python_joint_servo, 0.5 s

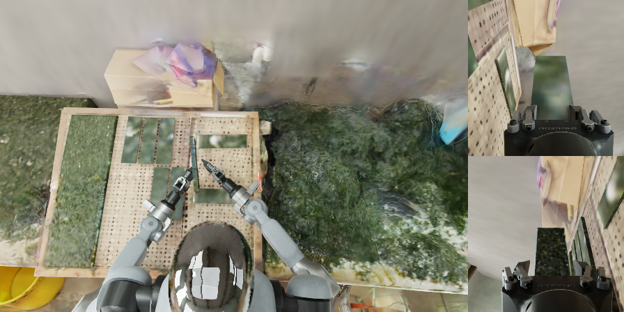R joints -50 70 -12 92 101 -11 -11, 553 103 251, 62 76 18, 30 -3 -95, 71. L joints 80 -56 -18 -100 -110 10 27, 527 144 240, 82 -51 27, -30 3 95, 52. Camera -104 -26 1269, 57 0 -82, 4 -100 2
right.servo_j([-0.873, 1.216, -0.203, 1.614, 1.762, -0.187, -0.196])
right.gripper.move(0.071)
left.servo_j([1.396, -0.973, -0.306, -1.750, -1.924, 0.169, 0.475])
left.gripper.move(0.052)

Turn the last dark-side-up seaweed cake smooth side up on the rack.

right.servo_j([-1.024, 1.024, -0.133, 1.747, 1.803, -0.201, -0.287])
right.gripper.move(0.072)
left.servo_j([1.290, -0.799, -0.326, -1.842, -1.735, 0.103, 0.082])
left.gripper.move(0.036)
